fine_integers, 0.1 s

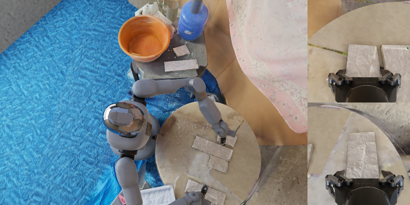R 586 -367 77, 51 -2 -86, -19 -98 -10, 102. L 705 78 71, 48 -11 -87, -23 -97 0, 96. Camera 133 -81 1532, -4 23 -97, 98 18 0
58617,-36661,7674,-29690,3310,-8257,10180,70545,7774,7051,29610,-3413,7885,9589

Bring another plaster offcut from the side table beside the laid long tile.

58615,-36648,7620,-29683,3316,-8257,10180,70677,7732,7247,29569,-3388,7931,7568
